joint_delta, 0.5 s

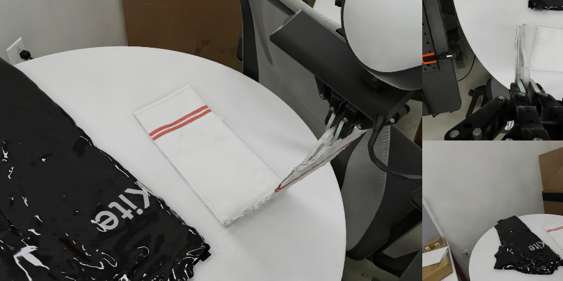R joints -21 -44 1 -161 3 124 74, 322 -112 329, 13 -1 -99, 99 -11 13, 9. Camera 139 317 788, 45 -50 -74, -74 -67 0

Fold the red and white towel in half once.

R499497501502500500498491
